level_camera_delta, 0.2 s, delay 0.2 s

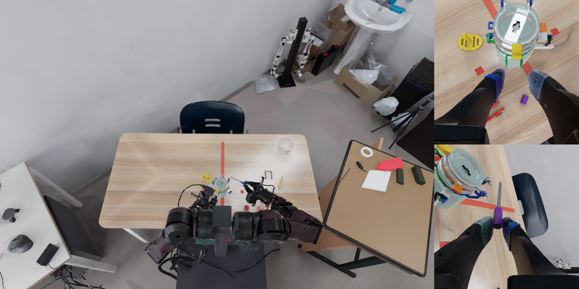R 143 1169 467, -73 27 63, 23 -78 59, 9. L -21 1199 419, 38 65 65, 86 1 -51, 27. Camera 1337, 0 86 51, 100 0 0

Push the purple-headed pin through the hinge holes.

R511536498516498504491 L501499500500500500501
